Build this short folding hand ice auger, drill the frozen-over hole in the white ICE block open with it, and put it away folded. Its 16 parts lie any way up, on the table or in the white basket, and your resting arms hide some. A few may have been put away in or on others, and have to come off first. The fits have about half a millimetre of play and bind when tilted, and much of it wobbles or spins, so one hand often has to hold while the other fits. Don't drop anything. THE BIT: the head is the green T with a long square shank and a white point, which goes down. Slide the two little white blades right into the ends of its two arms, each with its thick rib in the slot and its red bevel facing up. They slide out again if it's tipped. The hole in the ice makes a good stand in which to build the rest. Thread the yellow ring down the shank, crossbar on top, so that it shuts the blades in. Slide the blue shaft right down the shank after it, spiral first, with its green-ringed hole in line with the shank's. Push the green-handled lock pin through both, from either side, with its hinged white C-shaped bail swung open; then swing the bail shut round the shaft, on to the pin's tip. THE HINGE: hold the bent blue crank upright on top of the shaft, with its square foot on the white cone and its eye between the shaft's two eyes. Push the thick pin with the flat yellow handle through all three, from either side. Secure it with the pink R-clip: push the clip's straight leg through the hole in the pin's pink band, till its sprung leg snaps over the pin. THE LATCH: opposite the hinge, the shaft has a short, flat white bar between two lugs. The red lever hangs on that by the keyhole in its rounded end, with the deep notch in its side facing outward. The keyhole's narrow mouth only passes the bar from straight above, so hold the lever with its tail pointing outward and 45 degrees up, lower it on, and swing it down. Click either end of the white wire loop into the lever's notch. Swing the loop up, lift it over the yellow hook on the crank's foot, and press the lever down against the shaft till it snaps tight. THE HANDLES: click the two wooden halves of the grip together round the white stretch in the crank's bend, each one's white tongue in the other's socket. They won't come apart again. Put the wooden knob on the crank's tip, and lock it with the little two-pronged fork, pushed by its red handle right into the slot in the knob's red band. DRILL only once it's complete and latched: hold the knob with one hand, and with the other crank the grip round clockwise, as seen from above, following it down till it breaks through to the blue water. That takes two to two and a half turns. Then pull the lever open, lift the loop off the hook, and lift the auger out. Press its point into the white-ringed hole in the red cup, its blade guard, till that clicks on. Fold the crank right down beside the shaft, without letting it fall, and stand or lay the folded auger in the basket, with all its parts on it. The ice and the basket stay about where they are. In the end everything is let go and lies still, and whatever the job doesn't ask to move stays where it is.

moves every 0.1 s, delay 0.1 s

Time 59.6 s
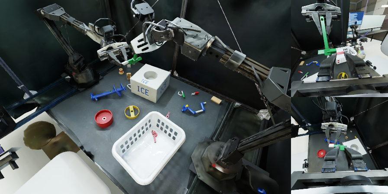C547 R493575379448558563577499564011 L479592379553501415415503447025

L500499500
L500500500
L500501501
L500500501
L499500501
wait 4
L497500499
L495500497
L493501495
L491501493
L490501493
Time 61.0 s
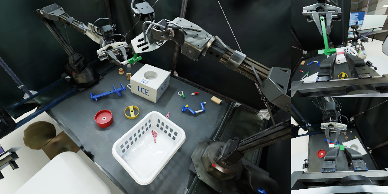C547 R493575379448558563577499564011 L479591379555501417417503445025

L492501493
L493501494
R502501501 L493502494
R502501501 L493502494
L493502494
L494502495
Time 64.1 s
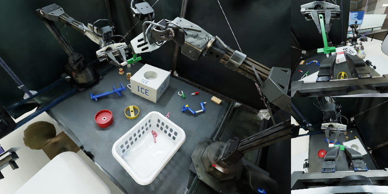C547 R492575379448558562576500565011 L478592379554502416416503446025

L502497500
L502497500
L502497500
L502498500
L501498500
L501498500
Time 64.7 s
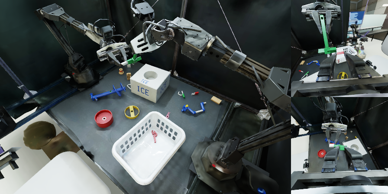C547 R492575379448558562576499565011 L479592379554502416416503446025

L501498500
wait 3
L501501500
L501502499
L500501500
L498500501
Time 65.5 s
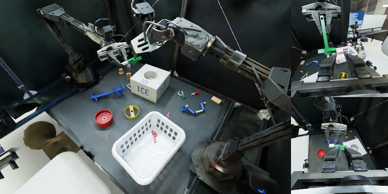C547 R493575379448558563577499564011 L479592379554502416416503446025

L498499501
L498498502
L498497501
L498496500
L498496499
L499496499
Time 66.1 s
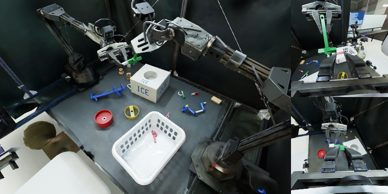C547 R493575379448558563577499564011 L479592379554502416416502446025

L500497498
L500499498
L500501498
L500501499
R499502500 L499501500
L497501501
L497499502
L497498503
L497497502
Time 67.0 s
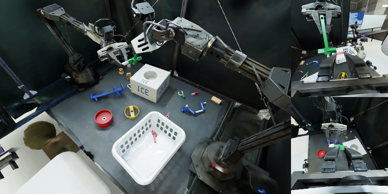C547 R493575379448558563577499564011 L479592379554502416416502446025

L498496501
L499496499
L500497498
L501498498
L501500497
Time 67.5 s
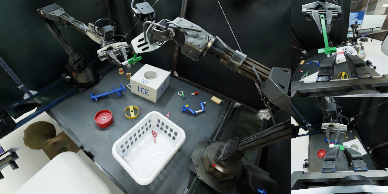C547 R493575379448558563577499564011 L479592379554502416416502446025

L501501498
L500502499
L499501501
L497501503
L497499503
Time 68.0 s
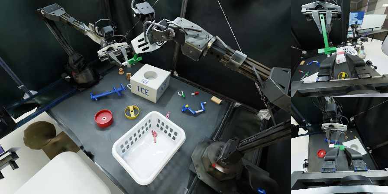C547 R493575379448558563577499564011 L480592379554502416416503446025

L496496504
L498496503
L499496501
L500497500
L500496499
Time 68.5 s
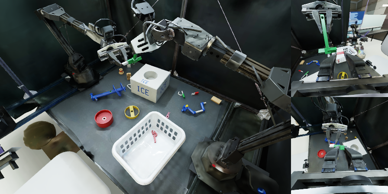C547 R492575379447558563576499565011 L479592379554502416416502446025

L500497499
L499499499
hold
L498497500
L498497500
L499497500
L499497500
L498498500
L498498500
L499497500
L499497500
L499497500
L498497500
L498497500
L499498500
L499498500
L499498500
L500499501
L501500501
L503501502
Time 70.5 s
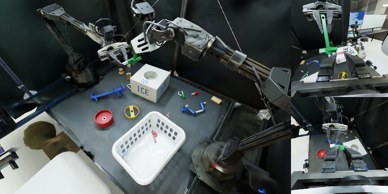C547 R492575379447557563576500565011 L480592380554502416416502446025

L505501504
L506501505
L508502505
L500500500500500500490
L500500500
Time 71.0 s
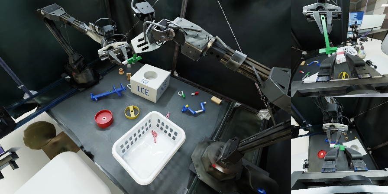C547 R493575379447557563576499564011 L480592380553501415415504447025

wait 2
L501501500
L502501501
L504501502
L506502504
L507501505
L509502506
L511501507
L512501508
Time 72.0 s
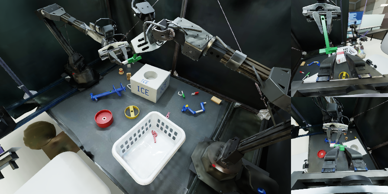C547 R493575379448557563577499564011 L480592381552501415415505448025

R499500498 L513501508
R498500498 L513501508
R498500498 L514500509
R497500498 L514500509
R497500497 L514500510
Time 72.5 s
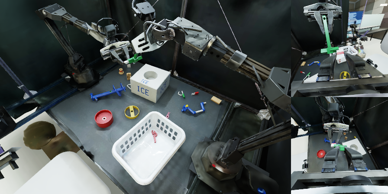C547 R493575380448558563577499564011 L482592382552502414414505449025

R497500497 L500500500500500500490
R495499497 L500500500
R495500497
R496499497
R496499497
R497500497 L500502500
R497500498 L500504500
R497500498 L500504500500500500514
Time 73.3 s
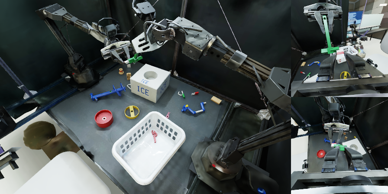C547 R494575380448558563577499564011 L482592382551502414414505449025

R498500498 L501504501500500500505
R498499498 L501503501
R502496501 L501507501
R502496501 L502507501
R502496501 L502507501
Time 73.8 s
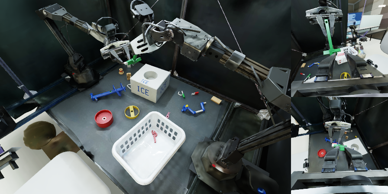C547 R492576378448559562576500565011 L481591382551500414414506449030

R502496501 L502507501
R502497501 L502507501
R501497501 L501506500
R501497501 L501505500
R501497501 L500503500
R501498501 L499501501
R501498501 L498501502
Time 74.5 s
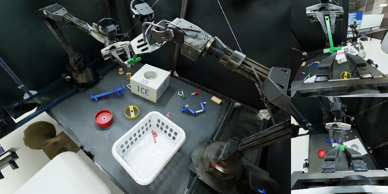C547 R492576378448558562576499565011 L482592382551501414414505449030

L498501501
L498499500
L498499500
L498499500
L498498500
L498498499
L498497499
L498498499
L499498499
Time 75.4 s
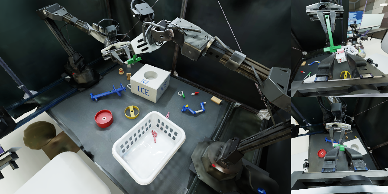C547 R492576379448558562576500565011 L482593383551501414414505449029

hold
hold
L499500499500500501471
L499500499500500500471
L500499500500500500476
L500500500500500500476
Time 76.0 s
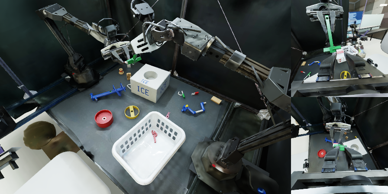C547 R492575379448558562576500564011 L482593383551501414414505449025

L500500499500500500476
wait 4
L501500500
L501500501
L503500502
L505500503
L506499504
L508500506
L509500507
L509500507
L510499507
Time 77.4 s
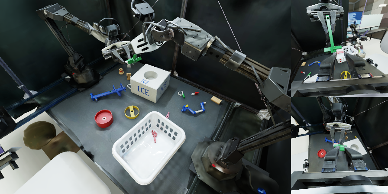C547 R493575379448558563577499564011 L482593384550501414414505450025

L511500508
L511499508
R498501498 L511499509
R498499498 L500500500500500500490
R498500498
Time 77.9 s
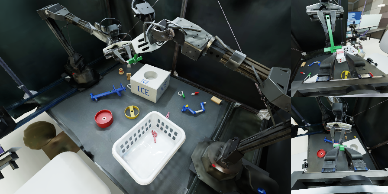C547 R493575379449558563577499564011 L483593384549501413413505451025

R498500498
R498500498
R498500498 L502500501
R498500498 L502500501
L500500501
L497500501
L498500501
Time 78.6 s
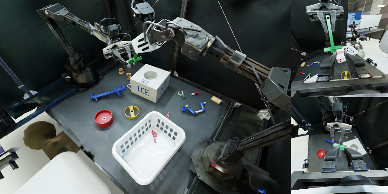C547 R493575379448558563577499564011 L483593384549501413413505451025

hold
hold
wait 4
L500501501501500500514
L500501501501500500510
L500501501500500500508
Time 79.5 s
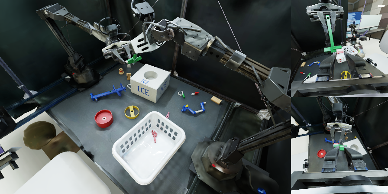C547 R492575378448558563576499565011 L483593384550501413413505451030

R503500503
R503500503
R503500503
R503500503
R503500503
R503500503
R503500503 L499500498
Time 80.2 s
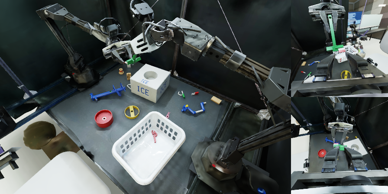C547 R492575378447558562576500565011 L483593385550501414414505450034

R502500502 L499500498
R501500502 L499500498
L499500498
L499500498
L495500507
L491500515
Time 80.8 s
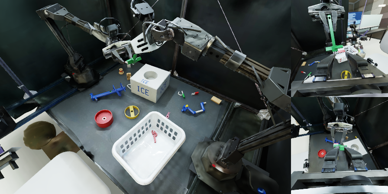C547 R492575378447558562576500565011 L483593385550501413413505450034

L481503520500498501508
L472506519500495501508
L473511523499489503500
L480516528498483505500
L494518535498479506500
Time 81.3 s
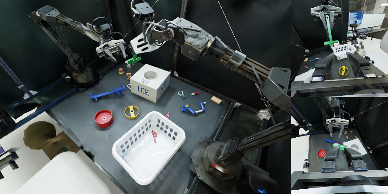C547 R492575379448558562576500565011 L473595393556501417417504444042

L503518537498478507500
L510517538497478507500
L513517538497478508500
L515516540497478508500
L514516541497478508500
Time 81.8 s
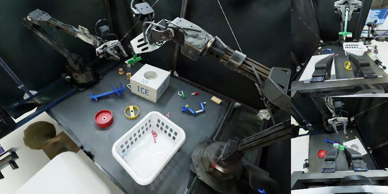C547 R492575379448558562576500565011 L474601408579505439439495421042

L514516543497478509500
L513517543498478509500
L508512529498486506500
L507512528498486507500
L508513534497484508500
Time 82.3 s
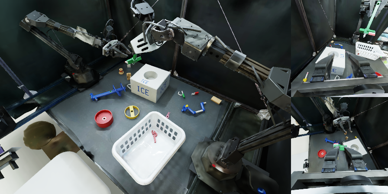C547 R492575379448558562576500565011 L479606423592512463465487407042

L506511527498487506500
L505511530498486507500
L505514534497484508500
L504510527498488506500
L504510528497487507500
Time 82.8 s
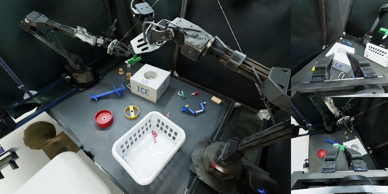C547 R492575379448558562576500565011 L481611436596521483487480403042

L504512533496485508500
L503514539495481510500
L502514541495480511500
L500514539495481511500
L498515539495481511500
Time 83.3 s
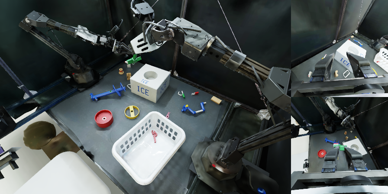C547 R492575379448558562576500565011 L481617450594533505515474405042

L497515538495482511500
L495515536495482511500
L494515533494482512500
L493514532494482512500
L492514529493483512500
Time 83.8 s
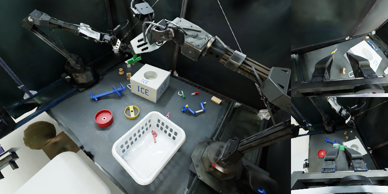C547 R492575379448558562576500565011 L478625465582551525545470416042

L491514528493483512500
L490513525492483513500
L489514523492484513500
L489512521491484513500
L489512519491485513500
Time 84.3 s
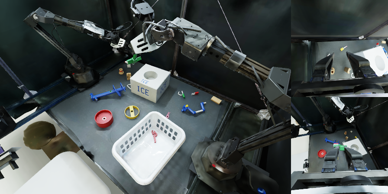C547 R492575379448558562576500565011 L473632474563569536570471435042

L490512516490486513500
L490511514490486513500
L491510512489486513500
L491510510489487513500
L493509508488487513500
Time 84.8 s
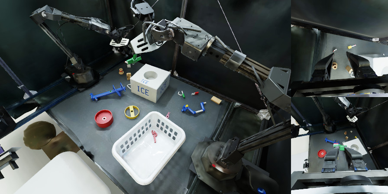C547 R492575379448558562576500565011 L468637479539586534587477457042

L494508506488488513500
L496508505488488513500
L497508504487489512500
L500508503486489512500
L502509503486489512500
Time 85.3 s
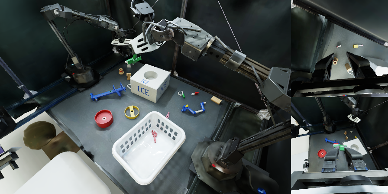C547 R492575379448558562576500565011 L466642480516597519597488477042

L506514503486491512500
L508517503488492510500
L506514504491494507500
L503513504496496504500
L501511504
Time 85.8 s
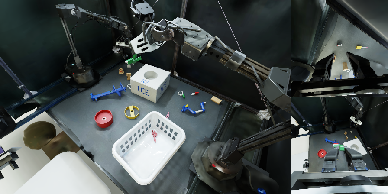C547 R492575379448558562576500565011 L468649479500600501600500490042

L501509504
L500508504500499501500
L498509503
L497509503
L497509503
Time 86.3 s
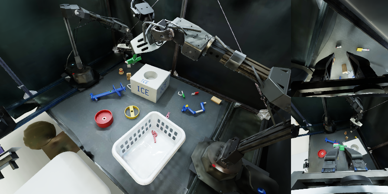C547 R492575379448558562576500565011 L470653480500600500600500491042

L496509503
L496505503
L496503503
L496502502
L496501502
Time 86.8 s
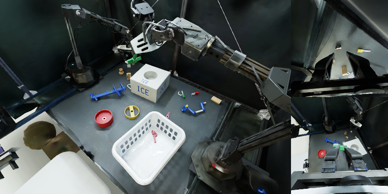C547 R492575379448558562576500565011 L470655480500600500600500491042

L496501503
L496501503
L496501502
L497500501
hold
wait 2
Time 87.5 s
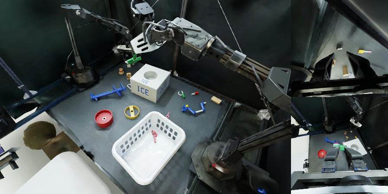C547 R492575379448558562576500565011 L469655480499600500600501492042

hold
L500505501499497500500
L500510501499495500500
L499514500499494500500
L499510499500496500500
L500509499
L500509499
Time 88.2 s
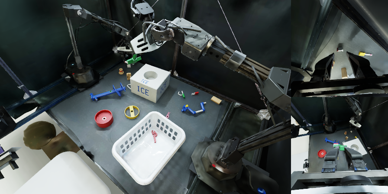C547 R492575379448558562576500565011 L468658481499600500600501498042

L500510499
L500510500
L500511500
L500509499
L500506499
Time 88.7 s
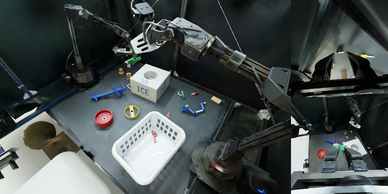C547 R492575379448558562576500565011 L468662481499600500600501499042

L500503500
L500502499
L500502499
L500502499
hold
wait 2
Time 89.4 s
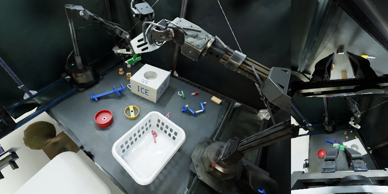C547 R492575379448558562576500565011 L468663481499600500600501499042

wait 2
L500500500500500500460
L500500500500500500460
L500500500500500500472
L500500500500500500475
L500500500500500500475
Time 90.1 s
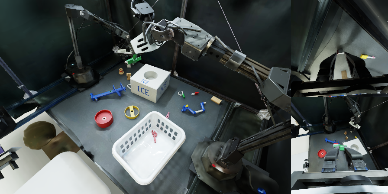C547 R492575379448558562576500565011 L468663481499600500600501499025

L500500500500500500475
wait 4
R500501497499497499490 L500491500
R499502493497493497490 L500481500
R498502488495488496490 L504471496499503497490
R497499485494485496490 L511463493499505493490
R496497485494485498490 L515461484497508491490
R495496485495486499490 L519462477495511490490
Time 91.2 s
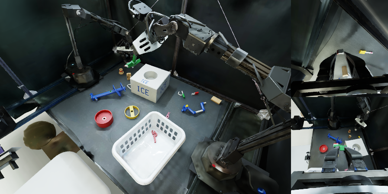C547 R492576374442564551565498576011 L468656478500600497600500496025

R495496487496489500490 L518467476495511491490
R495496488497490500490 L519469475494512492490
R495495488498490500490 L521469472492514491490
R496495491499492501490 L518474477494512492490
R497497494499496501490 L518474475493513492490
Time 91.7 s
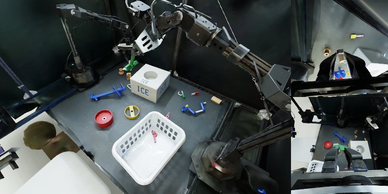C547 R490574369435566538551500586011 L474645468508599485597489479025

R498499497 L520472472492514492490
R499499498 L516476477493511493490
L517477475492512492490
R499499498 L518475472491515491490
R499499498 L516479478494512493490
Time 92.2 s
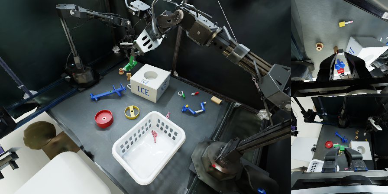C547 R490574368434566536549501587011 L480638457512595472591478464025

L516480476493512494490
L518478472491515493490
L519475467489518491490
L519474465488518490490
L519473466488518490490
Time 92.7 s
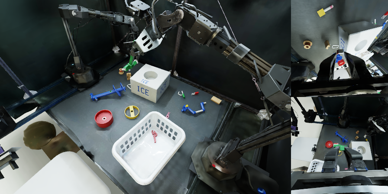C547 R489574368434566536549501587011 L486630446513589457578464449025

L518473466487518490490
L517474467487518490490
L516473467487517489490
L515473468488517489490
L514472468488517488490
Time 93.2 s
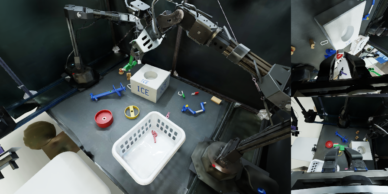C547 R489574368434566536549502587011 L492621433510578438558445440025

L513472469487517488490
L513472469487517487490
L512472471487517487490
L511472472487517487490
L510472473486517487490
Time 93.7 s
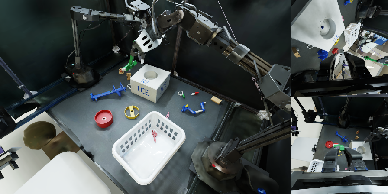C547 R489574368434566536549501587011 L497613421503564424534427440025

L509472473486516486490
L508472474486516486490
L506472475486516486490
L506473476485516486490
L505474477485515485490
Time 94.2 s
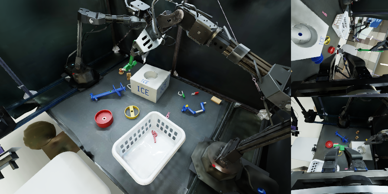C547 R489574368434566536549501587011 L500605411493549413508413451025

L504474479485515485490
L503474479484515485490
L502475480484515485490
L502475481484514484490
L501476483484514484490
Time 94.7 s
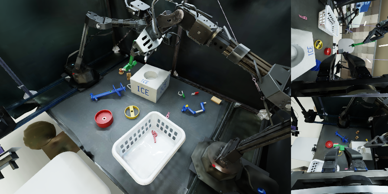C547 R489574368434566536549501587011 L503599403481532407484406471025

L500478484484514485490
L499479485483513484490
L498479485483513484490
L496481486483513484490
L496482487482513484490
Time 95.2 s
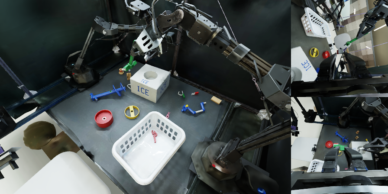C547 R489574368434566536549501587011 L504595397468516407464407496025

L495484485482513484490
L493485484482512485490
L490488482485510487490
L489488482488507489490
L489489484491505491490
